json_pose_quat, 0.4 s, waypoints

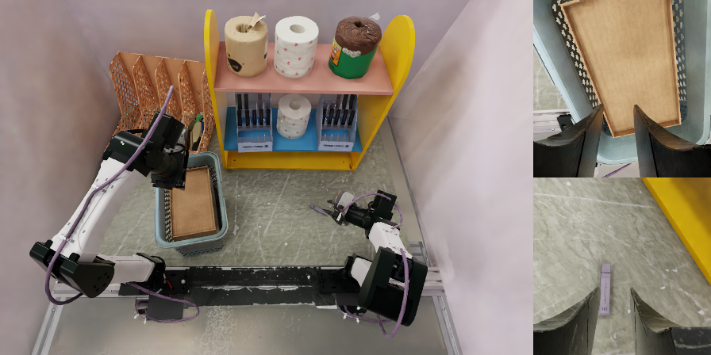R 234 -248 64, 56 76 -33, 82 -48 30, 29. L 214 213 246, 38 -5 -92, -8 -100 2, 30. Camera -178 -8 951, 51 -3 -86, -1 -100 3
{"right": {"position": [0.234, -0.248, 0.064], "rotation": [0.173, -0.658, -0.481, -0.553], "gripper": 0.029}, "left": {"position": [0.214, 0.213, 0.246], "rotation": [0.017, 0.980, -0.040, 0.196], "gripper": 0.030}}

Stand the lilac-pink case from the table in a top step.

{"right": {"position": [0.251, -0.227, 0.073], "rotation": [0.101, -0.800, -0.490, -0.331], "gripper": 0.035}, "left": {"rotation": [0.016, 0.980, -0.040, 0.195]}}
